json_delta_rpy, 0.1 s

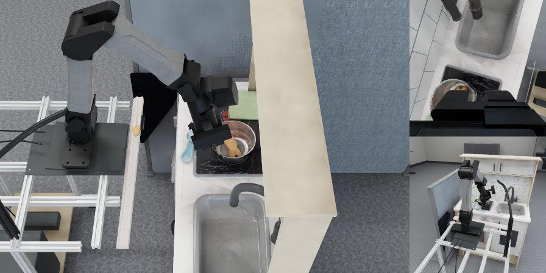R 351 -41 105, 27 -35 -90, -95 -27 -18, 4. Camera 323 -844 1266, 1 58 -81, 100 0 1

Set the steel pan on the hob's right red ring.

{"arm": {"position": {"x": 0.2, "y": -0.1, "z": -0.3}, "grip": 0.00}}
